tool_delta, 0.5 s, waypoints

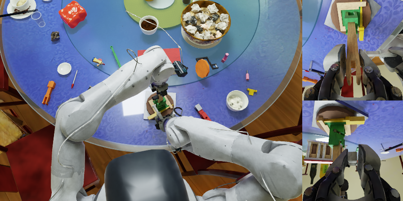R 37 984 291, -26 87 43, -87 -2 -49, 15. L 29 934 399, 6 100 1, 48 -2 -88, 20. Camera 1139, -1 93 36, 100 1 0

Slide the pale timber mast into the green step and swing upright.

R500500500500500500485 L507500500501495500480
